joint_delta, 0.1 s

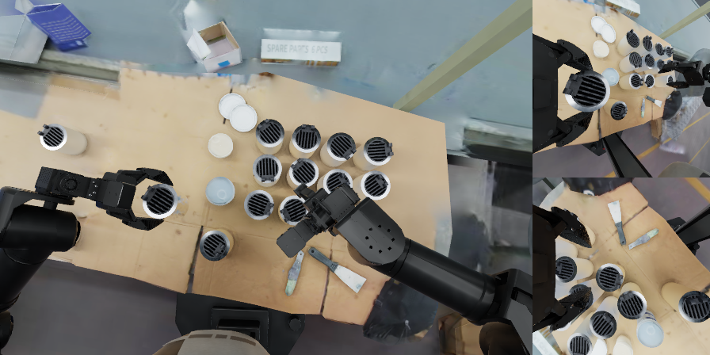R joints -78 -65 95 -128 13 21 78, 353 -217 145, -1 1 -100, 73 69 0, 92. L joints -19 52 -21 -126 -2 38 -88, 354 153 202, -12 -57 -81, -98 18 2, 84. Camera 341 -89 980, 11 0 -99, 4 -100 0

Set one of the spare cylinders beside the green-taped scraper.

R526451452585500365494501 L422463397442484553488479
